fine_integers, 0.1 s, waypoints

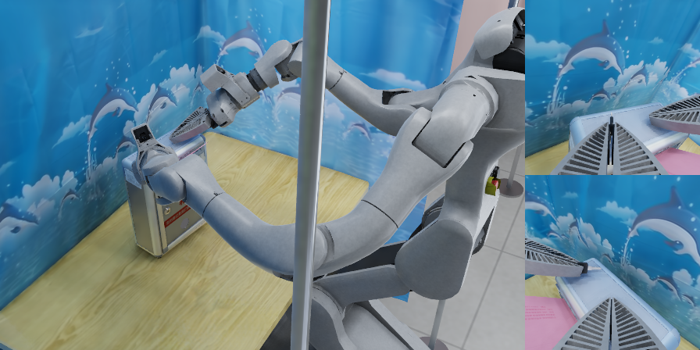R 689 116 302, 59 58 -55, 70 -71 1, 0. L 694 214 307, 68 -59 -43, -55 -80 23, 4. Camera -222 1163 1206, 42 -68 -60, -85 -53 0
68880,11582,30174,-23042,-9523,-12406,0,69398,21362,30728,22478,-5177,12794,399

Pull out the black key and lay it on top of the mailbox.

68446,11538,29177,-23312,-9390,-12027,0,69386,21188,30704,22470,-5175,12785,0
